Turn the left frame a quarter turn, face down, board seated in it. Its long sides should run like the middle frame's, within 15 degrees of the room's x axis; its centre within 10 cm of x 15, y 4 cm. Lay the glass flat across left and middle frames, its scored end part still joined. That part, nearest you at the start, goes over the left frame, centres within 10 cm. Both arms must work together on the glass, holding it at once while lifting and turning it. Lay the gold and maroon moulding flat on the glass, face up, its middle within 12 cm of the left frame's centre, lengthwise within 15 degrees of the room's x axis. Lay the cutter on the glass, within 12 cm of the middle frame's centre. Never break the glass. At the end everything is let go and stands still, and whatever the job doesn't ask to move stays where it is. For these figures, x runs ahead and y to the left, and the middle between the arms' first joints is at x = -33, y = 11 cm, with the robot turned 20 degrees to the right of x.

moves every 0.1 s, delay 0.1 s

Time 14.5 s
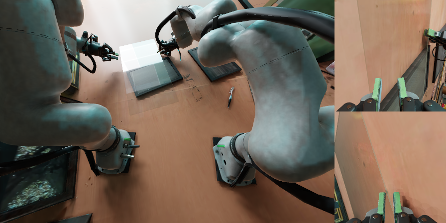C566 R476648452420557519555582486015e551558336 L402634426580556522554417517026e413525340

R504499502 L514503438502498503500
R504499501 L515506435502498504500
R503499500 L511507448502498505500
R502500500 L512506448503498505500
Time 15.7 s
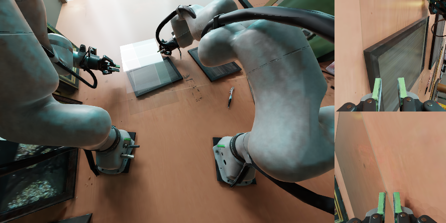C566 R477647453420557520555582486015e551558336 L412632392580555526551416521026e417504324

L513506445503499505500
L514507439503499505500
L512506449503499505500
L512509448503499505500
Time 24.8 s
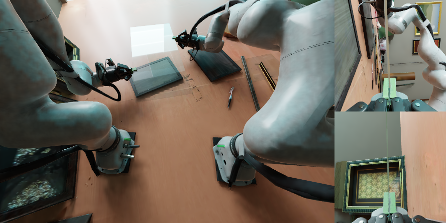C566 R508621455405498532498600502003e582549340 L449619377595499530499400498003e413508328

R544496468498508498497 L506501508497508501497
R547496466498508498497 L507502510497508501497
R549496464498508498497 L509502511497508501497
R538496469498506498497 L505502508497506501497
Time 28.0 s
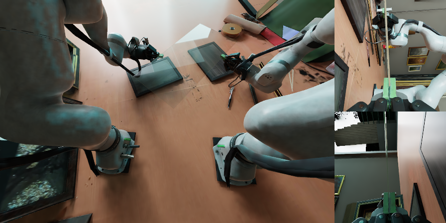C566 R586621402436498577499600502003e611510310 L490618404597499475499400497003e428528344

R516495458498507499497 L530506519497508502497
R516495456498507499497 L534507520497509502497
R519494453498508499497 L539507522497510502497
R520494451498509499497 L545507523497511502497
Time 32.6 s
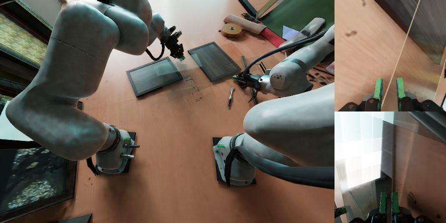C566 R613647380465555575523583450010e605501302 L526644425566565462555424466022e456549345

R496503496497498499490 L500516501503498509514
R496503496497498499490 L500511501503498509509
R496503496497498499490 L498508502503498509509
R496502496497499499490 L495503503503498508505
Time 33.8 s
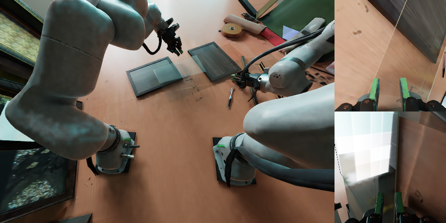C566 R610646381462556574526583451020e604500302 L520634430565568466558426466032e454543344

R514492477497503500500 L455498485500491514508
R514491476498503500500 L448500480500488516506
R511488477498503500500 L445499478501486518500
R508486478498503500500 L443499475502485519500
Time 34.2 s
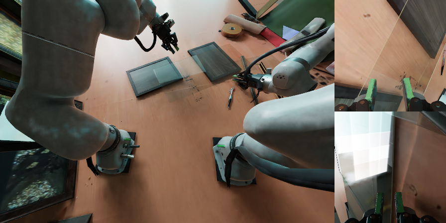C566 R612645378462557573527582450020e603499300 L511629428563571469565430471040e452532341

R505485479498503500500 L443498473502485519500
R504487481498503500500 L454501477502488516500
R497490479498501500508 L453502477502488516500
R489494478498500500508 L449504478502487517500
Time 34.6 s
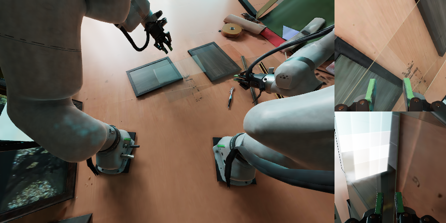C566 R611642376462556573527583451021e602497297 L499625423558578475575438479040e451519333

R482496476498499500506 L444504477503486518500
R484497479 L453504481503489515500
R481497480499498500500 L452503480503488515500
R479497480499497499500 L450503479503487516500
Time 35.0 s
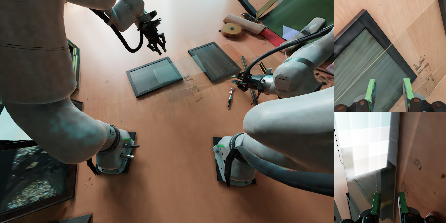C566 R606641372459557571528582450028e600495296 L488624418552583480583446487040e450510327

R475497479500496499500 L444503478503486517500
R481496482500497499500 L454503481503489514500
R480496482500497498500 L453502481503489514500
R479496482500497498500 L450503481503488515500
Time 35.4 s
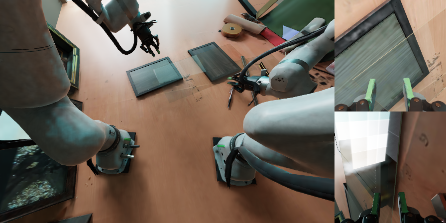C566 R598642369455557569530582451028e598494295 L477624413545588485589454497040e448504320

R475496480500497498500 L445504480503486517500
R482496482 L455503483503489514500
R482496483501499498500 L455503482503489514500
R481496483501499498500 L452504482504488515500
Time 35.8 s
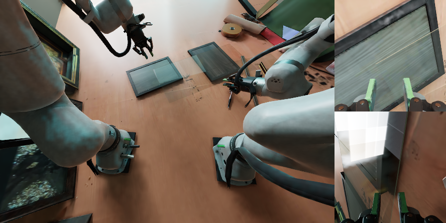C566 R589642366451557566533582453028e596493294 L465624409537592489593464507040e445499315

R477497482501498499500 L447505480504487516500
R483496485 L457504483504490513500
R482496485501499499500 L457504483504490513500
R480496485501499498500 L454505483504489514500
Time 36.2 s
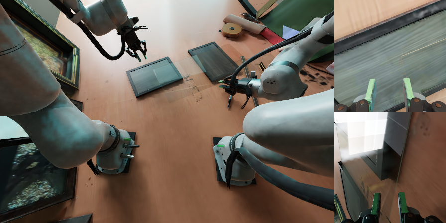C566 R582642363447557563535582455028e594492293 L454625404527596492595474516040e442496310

R476496483501498498500 L449507482504487515500
R482496485 L459505485504490512500
R482496485501499498500 L459506485504490512500
R481496485501499498500 L457507485505490513500
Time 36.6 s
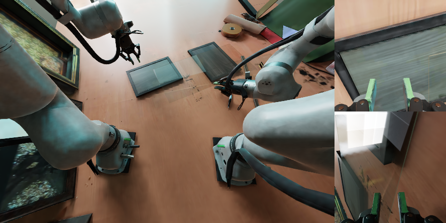C566 R574642360444557560537582457028e591492293 L442627399518598494595484527040e440493307

R478497484501498498500 L453509483505489514500
R484497486 L463506487505491511500
R481498485501499498500 L467513488505492510500
R479499484501499498500 L470517490505493509500
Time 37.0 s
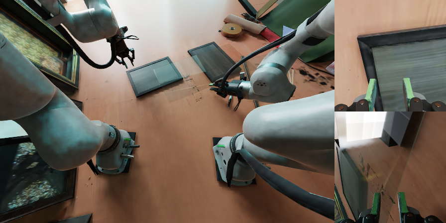C566 R566642357441557558539582459028e589491292 L431630394508600496593494536040e438492305

R482499485501499498500 L474517493505495509500
R490502488 L479521497504497508500
R499504492 L484523501504499507500
R504506494501503498500 L487524505504499506500
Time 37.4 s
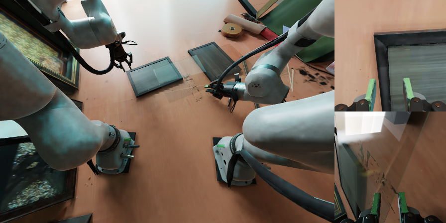C566 R559642355439557555541582461028e587491293 L426634391505600496591497541040e438492305

R506508495500503499500 L489523506504500505500
R505509495 L489521507504501505500
R505509495 L489515508504502504500
R506511496500503499500 L489509509505502504500
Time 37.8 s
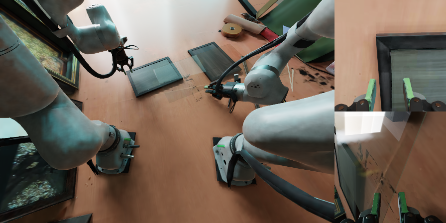C566 R558643354439557555542582461028e587491293 L426640390503600496590499544040e441494308

R507512498501503499500 L489505510505502503500
R507511499501503499500 L489503510505502503500
R508513500500503499500 L489503509505503503500
R509514500500504499500 L489502509505503503500
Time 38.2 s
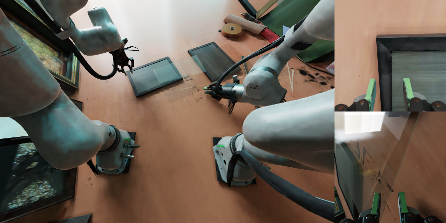C566 R558645353439557555542582461028e587492295 L426641390503600497590499544040e442495310

R510513501500504499500 L491503507504502503500
R510511500500504499500 L494503503502501502500
R510508500501504499500 L497502501
R510506500501504499500
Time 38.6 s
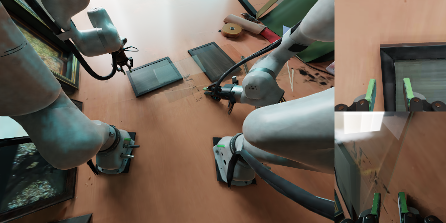C566 R557647353439557555542582461028e588494298 L423642392500600500591500542040e442496310

R510505500501504499500
R510505500500504499500
R509505499500503499500
R507505498
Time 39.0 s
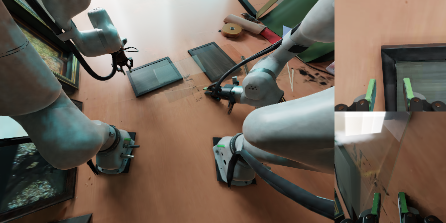C566 R558647354440557556541582461028e589494298 L423642392500600500591500542040e442496311

R506505497
R505505497
R505505497
R505505497
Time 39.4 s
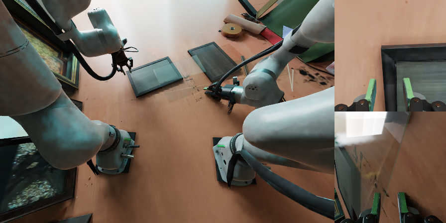C566 R559647354440556557541583461028e589494298 L423642392500600500591500542040e442496311

R505505497
R505505497
R504505497
R504505497
R504505497
R504505497
R504505497
R504505497
R504505497
R504505497
R504499497 L500504500500500500487
R504493497 L499508500500500500487
R500493501 L499512501500501500490
R496493505 L497514502
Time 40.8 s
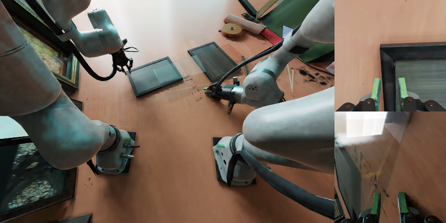C566 R559647354440556557540583461028e589494298 L424642392501600500591499542027e442496311

R492493508499499499500 L495515503
R488493511 L493515504
R488494509498497499500 L493513504
R487496509498498499500 L494512505
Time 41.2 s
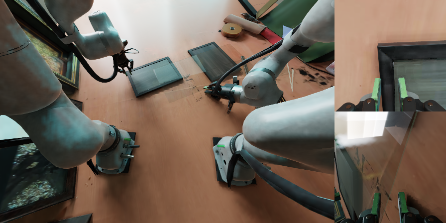C566 R558646356441556558540583462028e589494299 L424644391502600500591498542027e442496312

R487497508498498499500 L494511505
R486499508497499499500 L494511506
R486500508497498499500 L494511506
R487500506497498500500 L494510506
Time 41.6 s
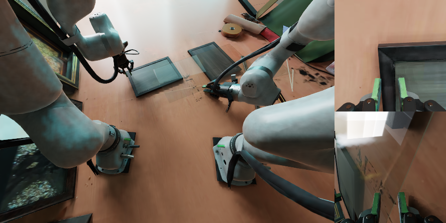C566 R557646358441556558541583462028e588494299 L424646391502600500591498542027e443497313

R489500505497498500500 L494509506
R491500503 L495508506
R492500502 L495508506
R492500501 L495507506
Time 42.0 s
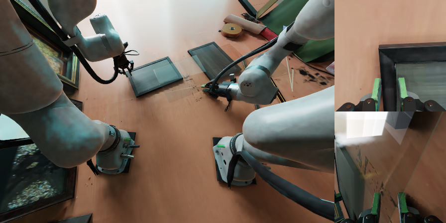C566 R556647359441556558542583462028e587495300 L424647391501600500591499542027e443498313

R493499501498499500472 L497505505500500501473
R494499500498499500472 L498503504500500501473
R496498499498499500475 L498503501499500501476
R496496501499499500484 L499504499499500501481
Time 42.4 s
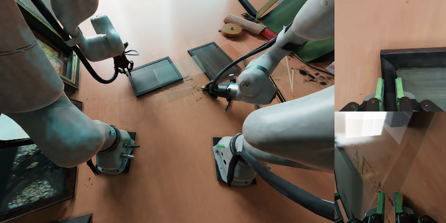C566 R555648359441557557542582461016e587495300 L423647393501600501591499542019e443498315

R496495501499499500484 L499504499499500501481
R496495501499499500484 L499504499499500501481
R496495501 L499504499
R496495501 L499504499
R496495501 L499504499
R496495501 L499504499
R496495501 L499504499
R496495501 L499504499
R497495500 L499504499
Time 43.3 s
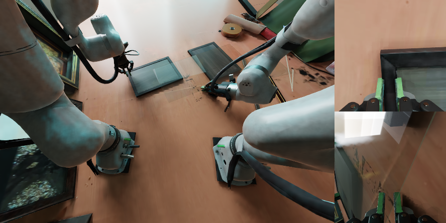C566 R555648359441558556542582460016e587495300 L423647393501600501591499542019e443498315

R498496500 L499504499
R499497499 L499504499
R499497499 L499504499
R500498499 L499504499
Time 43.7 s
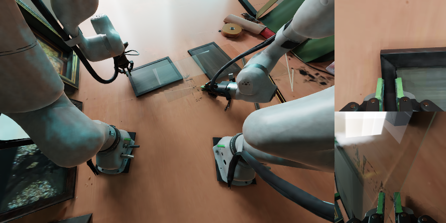C566 R554647359441558556542581460016e586494300 L423647393501600501591499542019e443498315

R500498499 L499504499
R500498499 L499498499
R500498499 L499493499
L495490506499502501490
L491487512499505501490
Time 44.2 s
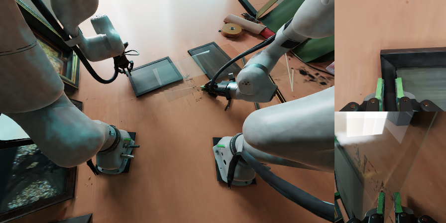C566 R554647359441558556542581460016e586494299 L423647393501600501591499541019e443499315

L485487525499509501490
L479488534499513500490
L482490528498510500490
L484492532498512500490
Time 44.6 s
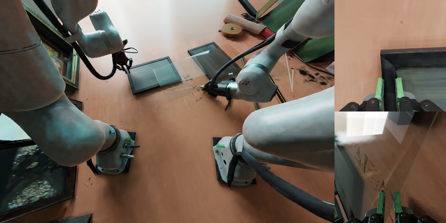C566 R554647359440558555543581461016e586494299 L420646399500600502594499534020e443500317

L487493537498513500490
L489494535498513500490
L493494540498515500490
L496493544498517501490
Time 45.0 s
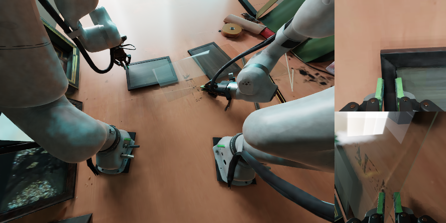C566 R554646359440558555543581461016e586494299 L417645409501600502597499523020e442504323

L499493546498517501490
L505493547498518501490
L510493547498519501490
L511493542498518501490
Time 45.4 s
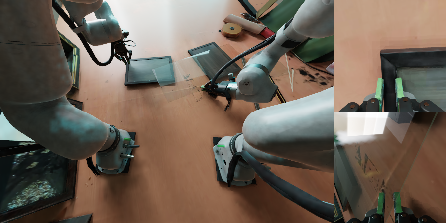C566 R554646359440558555542582461016e586494299 L418645422501600502600499507019e441510329

L515492540498518501490
L519492539497519501490
L514492529497515501490
L518491527497516502490
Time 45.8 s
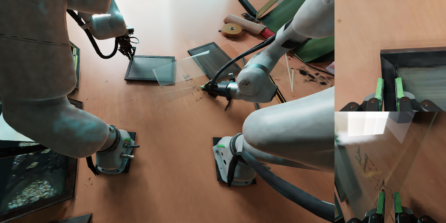C566 R554646359440558555542582461016e586494299 L423646434501600502600499490019e442517335

L521491527498517502490
L526490527498518502490
L530490525498518502490
L531490522497518502490
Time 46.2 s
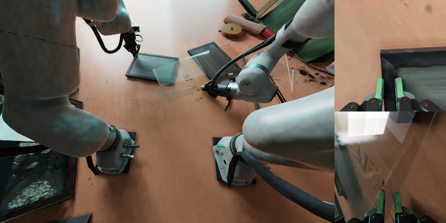C566 R554646359440558556542582461016e586494299 L431646442502600502597499476019e442522338

L532490519497517502490
L532491516497517502490
L533491513497517502490
L535491510497517502490
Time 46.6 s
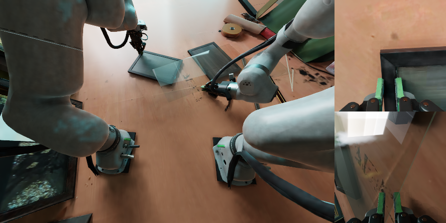C566 R554646359440558556542582460016e586494299 L442646449502600502592499461019e444527341

L536491507497516502490
L537490504497516502490
R498500501 L538490502497516503490
R498500501 L539489499497516503490
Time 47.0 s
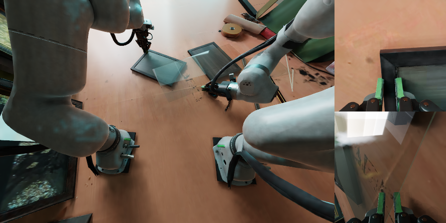C566 R555646359441558556542582460016e586494299 L452646452503600502586499449020e446531342

R498500501 L539489497497516503490
R498500501 L538489495497516503490
R498500501 L537488493497515504490
R498500501 L536488492498515504490
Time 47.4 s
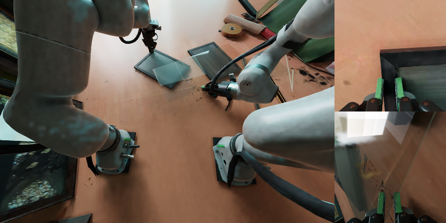C566 R555646359441558556542582461015e586494299 L463646453503600502578499438020e449533343

R498500501 L536487491498515504490
R498500501 L536487490498515504490
L535487489498515504490
L534487488498515504490
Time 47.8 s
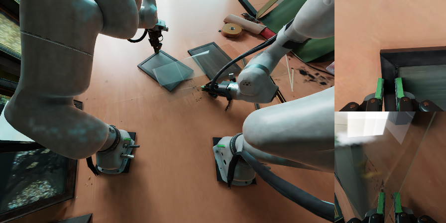C566 R555646359440558556542582461015e586494299 L475647452503600502570499428020e452534342

L533487487498514504490
L532486486498514504490
L531486485498514504490
L530486485498514504490
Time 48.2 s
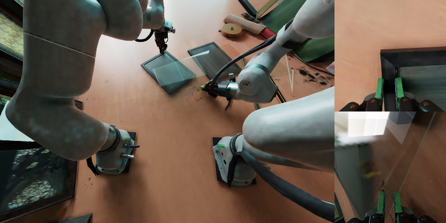C566 R554646359440558556542582461015e586494299 L486647449503600501560499420019e455535341

L530486484499514504490
L529486483499514504490
L527486482499513504490
L520486485499511504490
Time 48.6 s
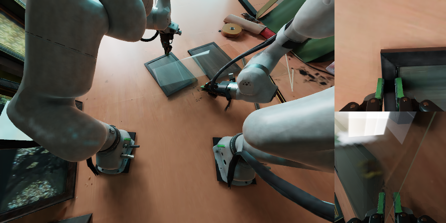C566 R554646359440557556542582461015e586494299 L495647445504600501550499413019e458535340

L517486485499509504490
L514487486499509504490
L512487486499508504490
L510487487499507504490
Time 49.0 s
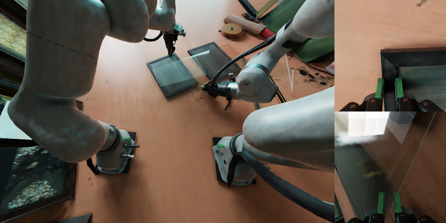C566 R554646359440558556542582461015e586494299 L502647442504600501543499410019e460535339

L507489488499506504490
L504492489499505504490
L502493490499504504490
L501496491499503504490
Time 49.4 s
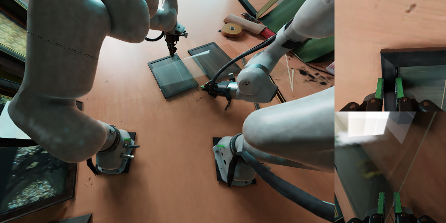C566 R554646359440558556542582461015e586494299 L504647441504600500540499408019e460535339

L501499491499503504490
L501501491499503504490
L501501491499503504490
L501501491499503504490
L501501491499503504490
L501501491499503504490
L501501491499503504490
L500501491499502504490
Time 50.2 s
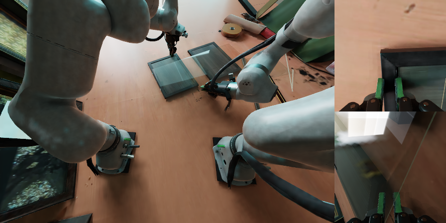C566 R554646359440558556542582461015e586494299 L504647441503600501539499408019e461535339

L500501491499502504490
L500501491499502504490
R501503500 L500500493499502503515
R501506500 L500499494499502503515
R501506500 L500499496499502503515
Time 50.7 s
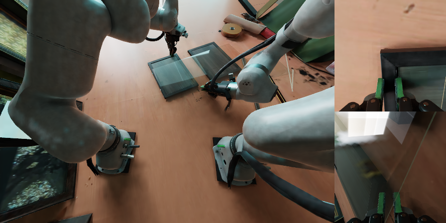C566 R554646359440558556542582461015e586494299 L504647441503600501538499408023e461535339

R501506500 L498497499499501503507
R501504500500500500514 L496486500499501504500
R501501500500500500510 L496475500499500504500
R502499499500500500510 L493464499500500503500
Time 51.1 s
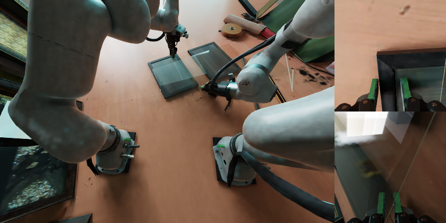C566 R554647359440558556542582461019e586494299 L505647441503600500537499407034e461535338

R504496497 L489456497500500503500
R507495491 L477453489499500503500
R510493487 L465454482499500504500
R509493485 L462462480499500504500
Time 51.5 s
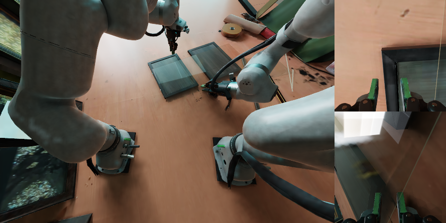C566 R555647360441558556543581461025e586494299 L505639442503600501537500407034e460531337

R509488483 L456467474498499504500
R509484481 L453469471498499503500
R510481481 L450470469499500503500
R512475482 L448469469
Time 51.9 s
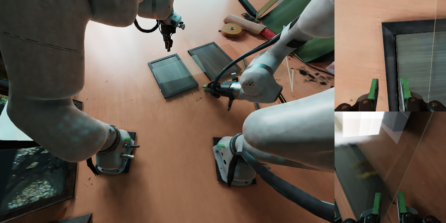C566 R558645358441559556544581461025e586493296 L495632438502600499537499407034e455522334

R513471484498500501500 L448468468
R514468485498500500500 L449468468
R517471492495498495509 L449468467
R519474498493497492509 L449468468
